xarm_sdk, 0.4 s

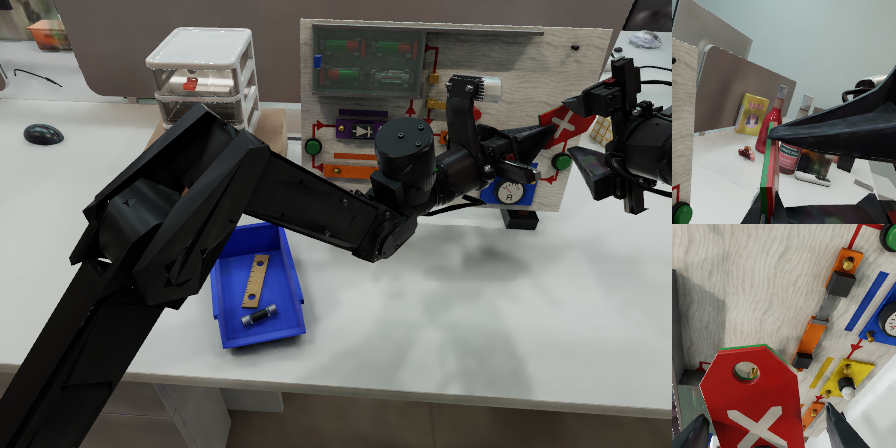R 424 -227 241, 91 26 -33, -22 -37 -90, 58. L 424 -194 233, 38 -88 29, -90 -28 32, 5. Camera -30 33 483, 74 3 -67, 5 -100 1
right.set_servo_cartesian([423.5, -227.5, 240.6, -110.0, -16.3, -68.2])
right.set_gripper_position(565)
left.set_servo_cartesian([424.2, -194.0, 232.6, 47.7, -64.1, 62.6])
left.set_gripper_position(45)

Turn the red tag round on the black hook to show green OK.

right.set_servo_cartesian([423.5, -227.5, 239.5, -110.0, -16.4, -68.2])
right.set_gripper_position(586)
left.set_servo_cartesian([422.2, -194.3, 229.9, 48.8, -64.3, 60.7])
left.set_gripper_position(0)
